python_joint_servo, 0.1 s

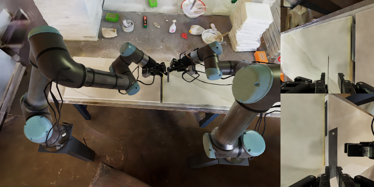R joints 96 -75 125 -146 -48 8, 452 -142 79, 1 68 -74, 0 74 68, 17. L joints 31 -57 106 -179 -112 -66, 407 -101 93, 0 -70 -71, 0 71 -70, 28. Camera -198 11 1064, 43 2 -90, 6 -100 1
right.servo_j([1.669, -1.301, 2.174, -2.549, -0.838, 0.142])
right.gripper.move(0.017)
left.servo_j([0.549, -1.001, 1.850, -3.126, -1.951, -1.158])
left.gripper.move(0.028)

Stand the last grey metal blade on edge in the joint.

right.servo_j([1.681, -1.294, 2.183, -2.562, -0.791, 0.155])
right.gripper.move(0.000)
